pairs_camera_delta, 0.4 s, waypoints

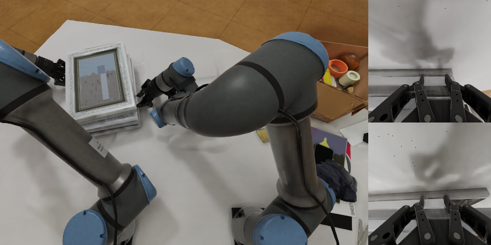R -214 -103 842, -71 33 62, 7 91 -41, 50. L -530 -218 889, 64 20 74, -19 -89 41, 51. Camera 754, 0 -42 -91

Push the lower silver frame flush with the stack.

R: position x=+1 y=+6 z=-3 rotation rx=-0.2 ry=-0.2 rz=-0.1 grip=-1 | L: position x=-2 y=+0 z=+0 rotation rx=+0.0 ry=+0.4 rz=+0.8 grip=-1
